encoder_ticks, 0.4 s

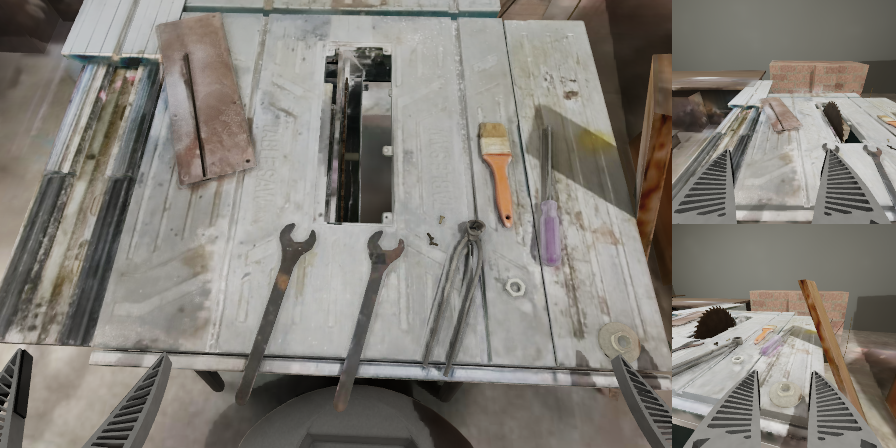R joints -106 -5 24 -119 16 8 29, 365 -325 50, 94 20 -27, 21 -98 -1, 68. L joints 128 -4 -9 -162 -5 16 -6, 332 268 165, 92 1 -39, 1 -100 -1, 119. Camera 317 40 551, 39 3 -92, 4 -100 -1
843,1987,2321,689,2235,2137,2381,68,3510,2004,1947,202,1991,2234,1981,119

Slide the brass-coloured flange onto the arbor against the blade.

864,1977,2321,731,2237,2164,2401,68,3510,2004,1947,202,1991,2234,1981,119
